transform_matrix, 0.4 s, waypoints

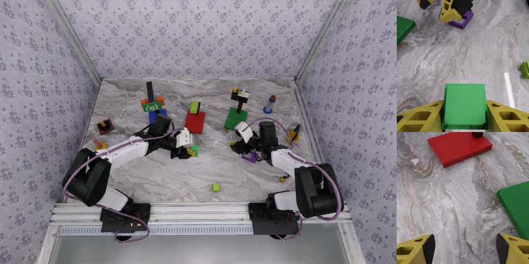R 305 -165 80, 53 61 -58, 77 -64 3, 53. L 235 25 116, 2 -82 -57, -100 -3 0, 31. Camera -169 -1 957, 50 0 -86, 0 -100 -1
right matrix: 0.352 0.770 0.532 0.305 0.466 -0.637 0.614 -0.165 0.812 0.031 -0.583 0.080; gripper: 0.053
left matrix: 0.015 -1.000 0.021 0.235 -0.566 -0.026 -0.824 0.025 0.824 0.001 -0.567 0.116; gripper: 0.031

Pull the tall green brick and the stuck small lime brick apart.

right matrix: 0.102 0.992 0.071 0.242 0.458 -0.110 0.882 -0.088 0.883 -0.058 -0.466 0.087
left matrix: 0.016 -1.000 0.020 0.235 -0.567 -0.025 -0.823 0.025 0.823 0.002 -0.568 0.116; gripper: 0.020
